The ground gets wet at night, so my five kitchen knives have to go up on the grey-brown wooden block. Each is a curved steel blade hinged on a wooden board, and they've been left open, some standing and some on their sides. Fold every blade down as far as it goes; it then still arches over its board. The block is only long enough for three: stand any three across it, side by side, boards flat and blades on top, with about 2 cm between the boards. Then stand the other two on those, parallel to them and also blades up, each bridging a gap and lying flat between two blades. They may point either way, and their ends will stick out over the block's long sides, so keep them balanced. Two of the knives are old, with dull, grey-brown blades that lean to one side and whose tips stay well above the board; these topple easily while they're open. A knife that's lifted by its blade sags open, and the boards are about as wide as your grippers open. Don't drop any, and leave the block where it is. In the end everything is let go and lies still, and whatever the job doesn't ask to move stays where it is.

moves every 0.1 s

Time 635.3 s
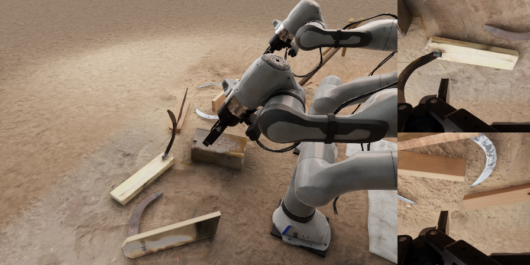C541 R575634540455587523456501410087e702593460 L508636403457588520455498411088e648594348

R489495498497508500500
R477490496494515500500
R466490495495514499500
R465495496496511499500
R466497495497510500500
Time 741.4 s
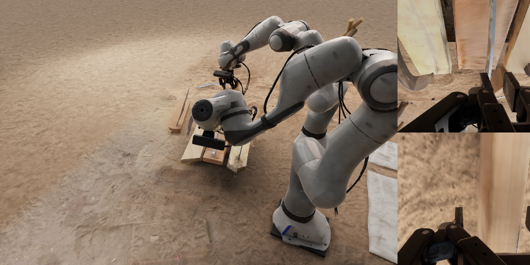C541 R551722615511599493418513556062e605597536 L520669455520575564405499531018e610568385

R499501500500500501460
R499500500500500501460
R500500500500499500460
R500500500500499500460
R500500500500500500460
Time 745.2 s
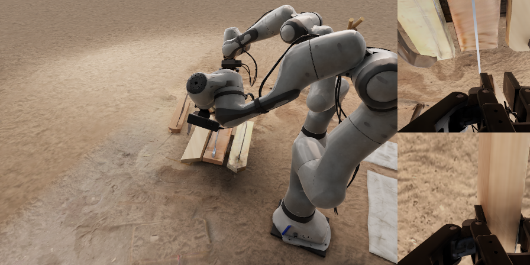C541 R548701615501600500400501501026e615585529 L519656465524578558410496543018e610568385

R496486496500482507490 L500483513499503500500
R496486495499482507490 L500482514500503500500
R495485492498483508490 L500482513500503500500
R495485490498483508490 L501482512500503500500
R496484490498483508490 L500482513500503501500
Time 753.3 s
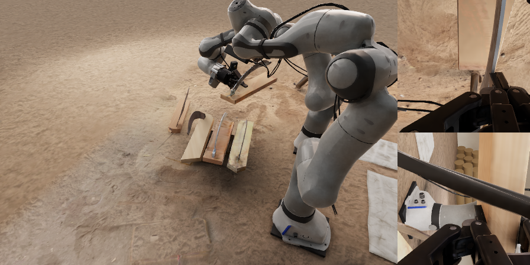C541 R559657517565507424505400495026e605597535 L568622520539582542435492576000e603567389

L505522505
L504524506
L500513502
L499505500
R498497498498500504490 L498500497499501504514
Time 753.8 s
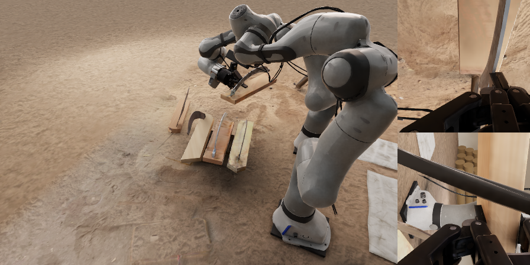C541 R559657517564507424506400495026e605596535 L570629523539582542436491576001e602567389

R495497496497501508490 L498496496498501508512
R492497496496502513490 L497497493497502511518
R490500496494503516490 L496499492497502511509e509500495
R489501495494503517490 L491503489498503510513e507500494
R489500495494503516490 L488504487499503510506
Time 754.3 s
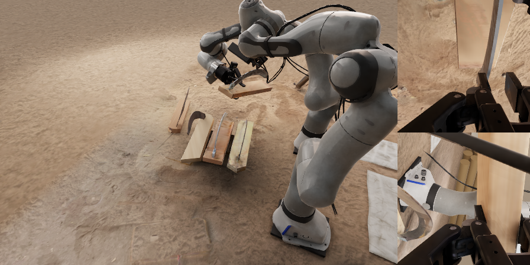C541 R554655514559515421531405505026e608594534 L568628519525589537442483580024e606567388

R489498495495503516490 L488507487497503511508
R489497496494503517490 L490508489496503513500
R489497496494503517490 L489509493495503515500
R489496496494503516490 L487510493495502516500
R490496496495503515490 L488509493495502515500
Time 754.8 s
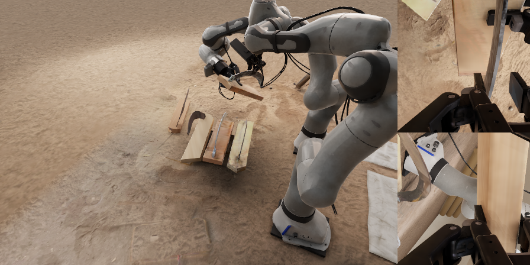C541 R549651512550522416558420514026e612590533 L562632515504595529453476585030e611568387

R491497497496503513490 L489507494495501513500
R493498498496502510490 L490506495496501511500
R495499499497502507490 L492504496497501508500
R495501499498502505490 L492504495498500505500
R496500499499502505490 L491503496498500505500
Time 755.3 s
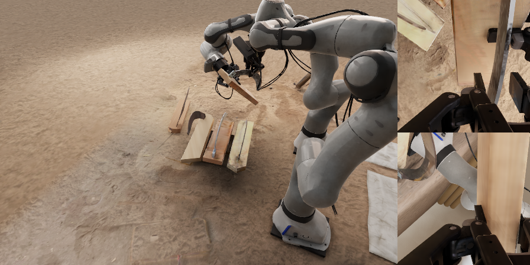C541 R546649511545523414569430517026e614588533 L558634513490596524458474587030e615569388

R496500499499501505490 L491503496498500505500
R496501500500501504490 L494503497499500504500
R497502501 L496502497
R498503501 L498502498
R498502501 L499501498499500500470
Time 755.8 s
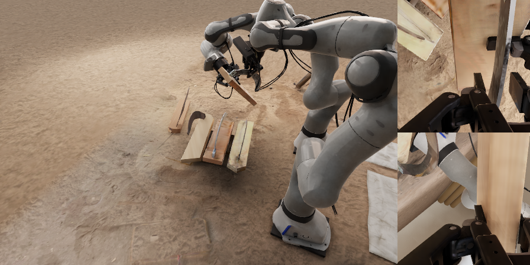C541 R546649511544524413572433517026e615587532 L557635513486596523460473587028e616570388

R498502500 L499500498499500500470
R498502500 L498500498499500500473
R499502500 L499500499500500501483
L499500500500500501492
L498499501
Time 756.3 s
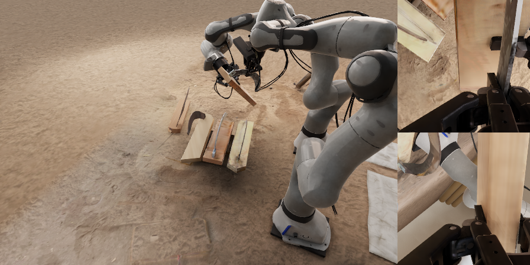C541 R545649511543525413573433517026e615587532 L557635512485596522460474588004e616570388

L498499501
L498499501
L499499501
L499499501
L499499501
L499499501
L498499501
L498499501
L499499501
L499499501
L499499501
L499499501
L499499501
L499499501
R500501500500500500534 L499499501
R500501500500500500534 L499499501
R500501500500500500534 L499499501
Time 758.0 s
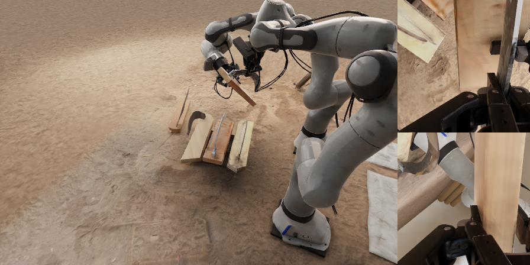C541 R546648510543524413572433517039e615587532 L556635512485596522460474588004e616570388

R499503501501500501525 L499498501
R500503501500500500517 L500498501
R500503501500500500508
R500502501
hold
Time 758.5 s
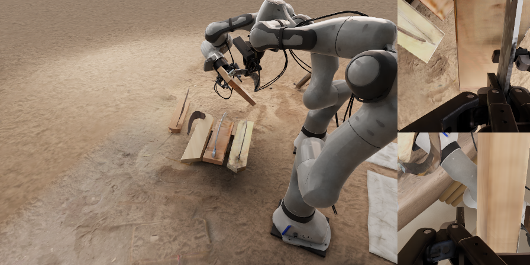C541 R546649511543524413573433517060e614588533 L556635512485596523460473588004e616570388

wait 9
R493496513
R487492526
R489493524
R490494522
R487493523
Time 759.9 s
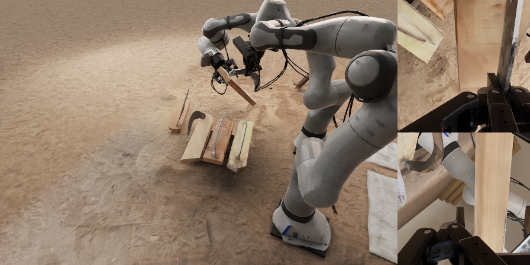C541 R540647521543525413573434517060e611594537 L556635512485596522460473588004e616570388

R488493521
R491497515507501502500 L498498496499492498496
R490499510516502505500 L496497491497484497496
R485495510520502508500 L492494484495482497496
R484498509518501507500 L490492479495482497496
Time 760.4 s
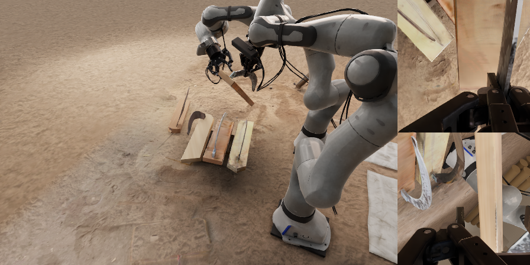C541 R534644529538546420578438501060e609594535 L554634507486598515440480577004e616570390

R480506508517502505500 L488492475496482497496
R478506507517502505500 L488491474497482497496
R477502505518502506500 L490492475497482496496
R476504504518502506500 L491493477497483495496
R476507502517503505500 L493495483498484495496
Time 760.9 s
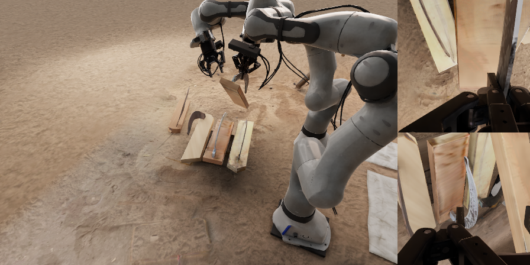C541 R521647533529573438584449479060e608589528 L547630495490599504416489553004e618571391

R479507501514502504500 L495497488499486496496
R483505501511502503500 L498498492499489497496
R487504501509502502500 L500499495499492498496
R490503500507501502500 L500500497499494498496
R492503499506501501500 L501501499500495498496e496498499
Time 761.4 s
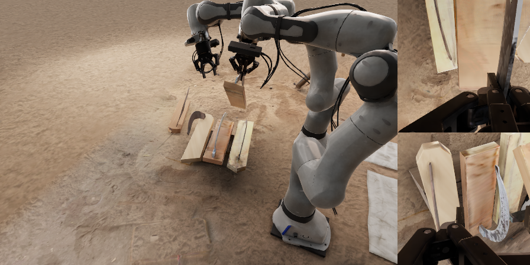C541 R513649533524584452585458469060e607587523 L546629491493600500407494537004e617571392

R493502500505501501500 L501501499500495498496
R493502501504501501500 L501501499500496498496
R494502500504501501500 L500501498499496499496
R493502500504501501500 L500501498500496499496
R495502500504501501500 L500501499500497499496
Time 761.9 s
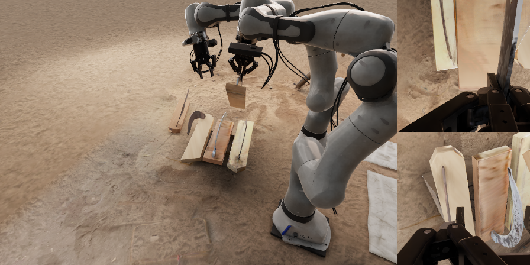C541 R509650533522588458586462465060e606586522 L545630491495600500405496530004e616570392

hold
hold
hold
hold
hold
hold
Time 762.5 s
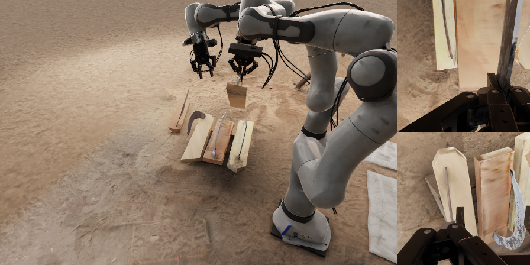C541 R509650533521589459586463464060e606586521 L546630491496600500404496529004e616571392

hold
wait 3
R491503499505500502500 L499514496502501499496
R482506499511501503500 L498528492504501499496
R480507497513501503500 L496535490504501500496
R479508497514501503500 L497531489506501500496
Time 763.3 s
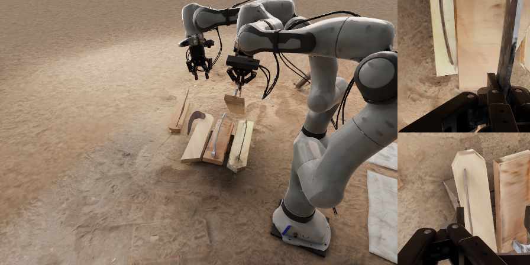C541 R503652532517594470586471459060e605585518 L545640488498600503405497530004e619571390

R477510502516502503500 L497528488507501499496
R482509499512501502500 L496522489506500500496
R482509497512501502500 L496521487507500499496
R478511503516502503500 L496519485511500498496
R475514498519502504500 L492525475514500496496
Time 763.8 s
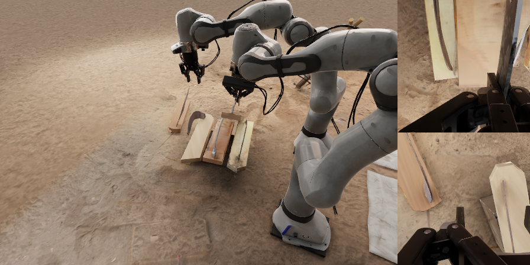C541 R491658531511599498586490450060e602585512 L542653480502598520405496530004e626573384

R477514495518502503500 L494526474515500496496
R487509502511501502500 L498517484510500497496
R488509501511501502500 L498518485511500498496
R485511501515502503500 L496521484514500497496
R488511497513501502500 L495519483511500498496e496498484
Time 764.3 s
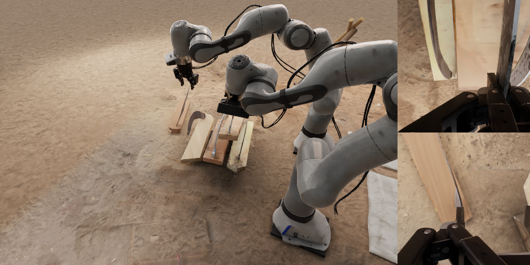C541 R483663530506597523585507447060e598585506 L539664470508591541404495529004e628573377

R490511498512502502500 L496519485510500498496e492496485
R490511505515502503500 L496518487513500496496
R491511499512501502500 L495520485511500497496
R495511496511501502500 L496519488508500498496
R496507506512502502500 L499514495509500498496
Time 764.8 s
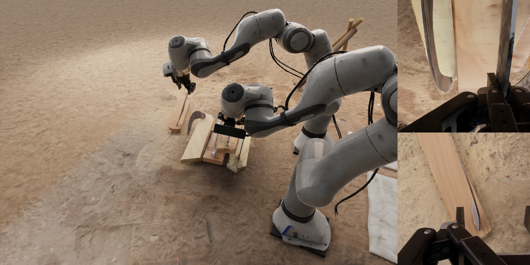C541 R480668530504590543583521448060e596586502 L537672464513581557404495529004e623571372

R496511502513501502500 L497519491509500497496
R497506498507500501500 L498517492507500498496
R498499502 L499510496505500499496
R499498503 L500509497505500499496
L500508498
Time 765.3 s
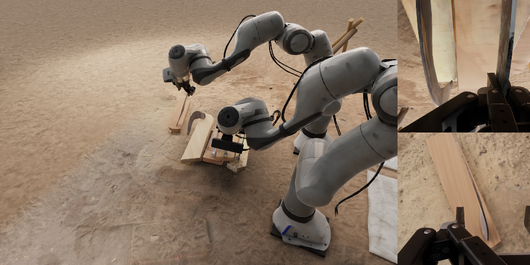C541 R479671531503586551582527450060e595587500 L536679461515574566404494529004e617569373

L500507498500500500496
L500507499498499500496
L501508499497499500496
L501508499497500501496
L501509499
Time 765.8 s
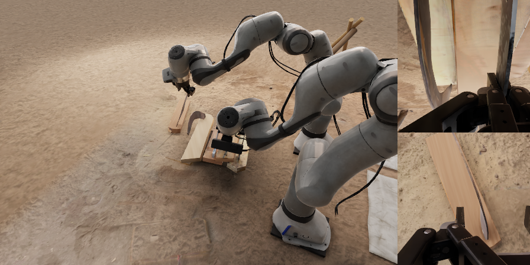C541 R479671530503586551582527450060e594587500 L536680461515575565404494528004e616569373

L501509499497500500496
L501510500
L501510499496499501496
L502510499495500501496
L502510498496500501496
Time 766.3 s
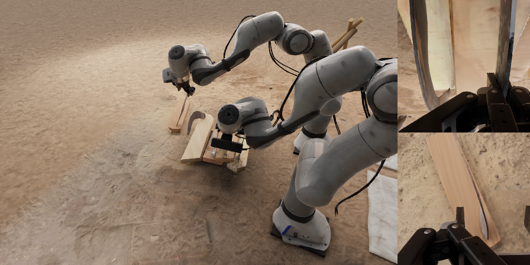C541 R479671530503586551582527450060e594587500 L536681462514577563404494528005e615569374

L504509498
L504509498
L504509498
L504509498
L504509498
L504509498
L504509498
R492511495502497498500 L502505500499500500514
R483522490504494496500 L501501501500500500514
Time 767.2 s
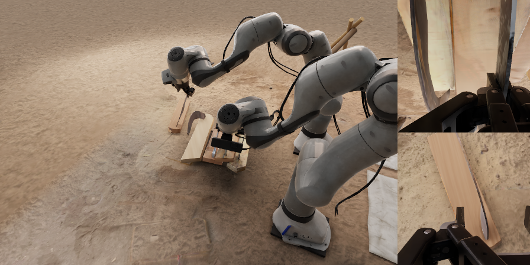C541 R477674529503585552584526453060e593589500 L536681462513577562404494528009e615569374

R483522489504494496500 L500499501500500500513
R489522496505495496469
R494524500506495496469 L502503497
R493528497506496496472 L502504497
R496527499508495495482 L501493491
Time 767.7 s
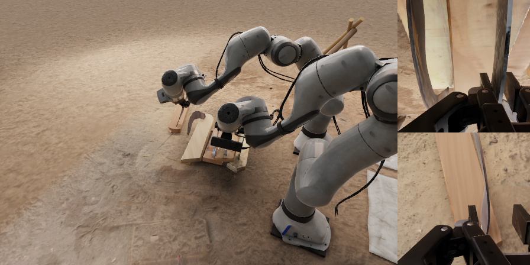C541 R472688526504579561590523464034e583598497 L535680462513577562404494528018e616569373

R501522505510493493491 L499481486
R503515503506496496500 L499470484
R500505501 L500470485
R499494502 L499477490
R501498500 L504481490492500501500
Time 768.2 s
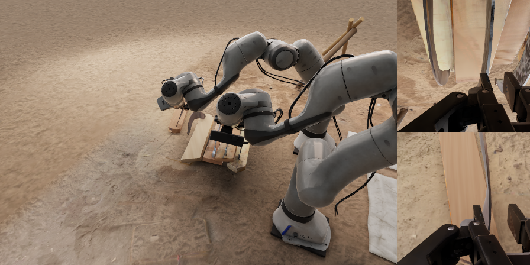C541 R472692527505574567593521470029e581601495 L534666456513578561404494528018e628574369

R502502499 L509484490484499503500
L511480490482499504500
L510484491486499502500
L506490492489499501500
L503495496494500501500
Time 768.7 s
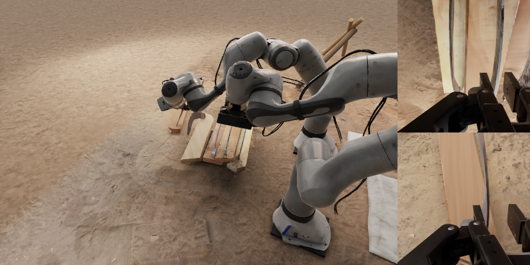C541 R472693527505574567593521470029e581601495 L539658451508591540404496529018e638580370

L503495497495500501500
L503497496494500501500
L503494497493500501500
L504494497494499501500
L503495496495499501500
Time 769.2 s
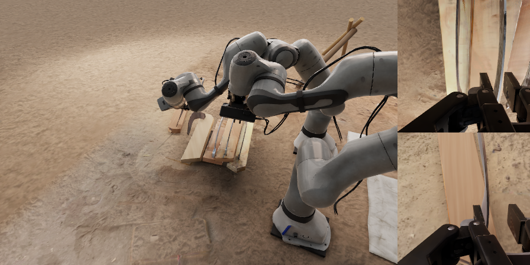C541 R472693527505574567593521470029e581601495 L540655450506595531404497529018e640581371

L503495497495500501500
L503496498495500501500
L501499498
hold
hold
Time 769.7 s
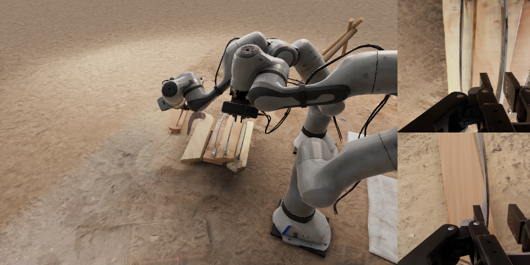C541 R472693527505574567593521470029e581602496 L541654449505596526404497529018e642582372

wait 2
R501508508
R501516515
R501521519
R500520518501499500500
R500517516
